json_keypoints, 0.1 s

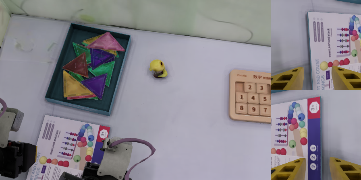R 145 82 59, 48 23 -85, -6 -95 -30, 30. L 170 259 72, 40 -29 -87, -11 -96 27, 35. Camera 56 -2 817, 35 4 -94, 11 -99 0
{"right": {"points": [87.7, 53.4, 160.9, 146.5, 105.2, 66.7, 143.6, 57.9, 51.9]}, "left": {"points": [121.9, 293.9, 176.6, 166.8, 232.3, 79.9, 172.7, 284.9, 64.8]}}

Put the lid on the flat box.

{"right": {"points": [88.1, 62.2, 156.5, 151.7, 114.8, 65.9, 148.2, 67.1, 49.8]}, "left": {"points": [113.1, 293.4, 161.0, 160.6, 226.7, 69.3, 165.3, 277.2, 50.8]}}
